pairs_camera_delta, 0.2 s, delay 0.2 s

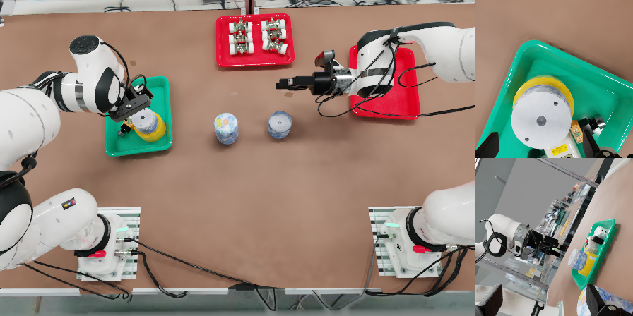R 129 -240 926, -100 1 2, 2 -12 99, 89. L -351 -161 1000, 3 31 95, -84 52 -14, 89. Camera 1051, -3 -31 -95

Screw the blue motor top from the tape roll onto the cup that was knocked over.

L: position x=+3 y=+9 z=+39 rotation rx=+0.4 ry=-0.2 rz=+0.1
